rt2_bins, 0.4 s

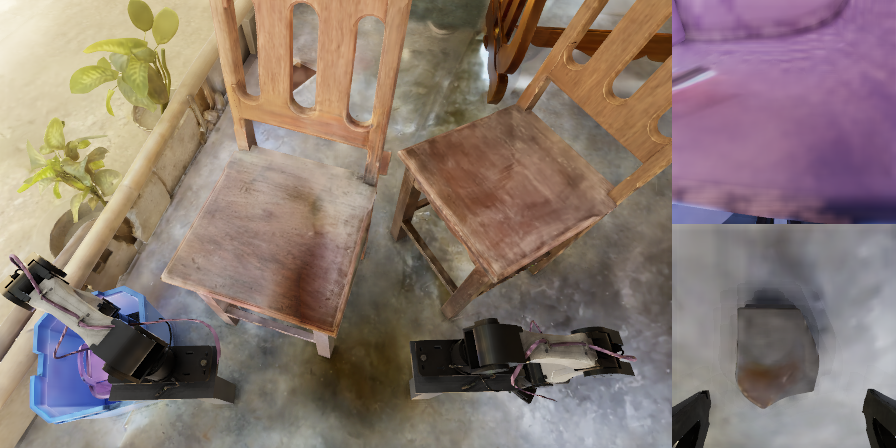R -1 -577 45, -3 1 -100, -63 -77 1, 80. L 146 542 131, -2 -11 -99, 97 24 -5, 6. Camera -134 -44 1367, 47 -1 -88, -2 -100 0

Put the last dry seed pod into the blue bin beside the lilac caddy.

0 128 129 118 129 128 128 26 128 129 121 127 127 128 252
